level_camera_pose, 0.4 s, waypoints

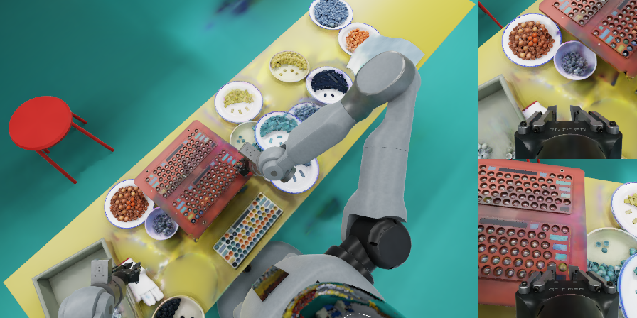R -1 1044 367, -35 88 32, 58 -7 82, 21. L -323 965 8, -1 94 34, 100 0 3, 23. Camera 1148, 0 94 35, 100 0 0
R500761342465588532558493582021 L419741252499594534600500503023

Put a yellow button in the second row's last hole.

R501761343465588532558493581020 L419741252499594534600500503025
